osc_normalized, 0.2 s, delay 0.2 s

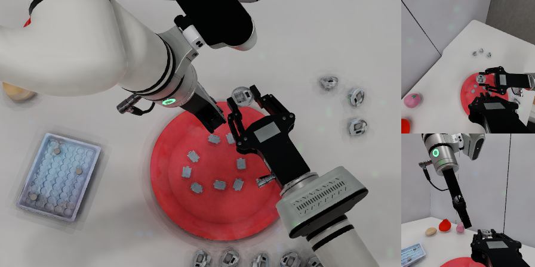R 399 -20 164, 88 48 -7, 48 -87 8, 31. L 374 28 193, 22 -31 -93, -82 -57 0, 9. Camera 109 38 780, 36 1 -93, 2 -100 0

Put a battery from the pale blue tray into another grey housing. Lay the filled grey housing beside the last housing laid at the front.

[-0.022, 0.009, 0.011, 0.002, -0.088, 0.058, 0.41, 0.009, -0.034, 0.016, 0.000, 0.000, 0.000, 1.00]
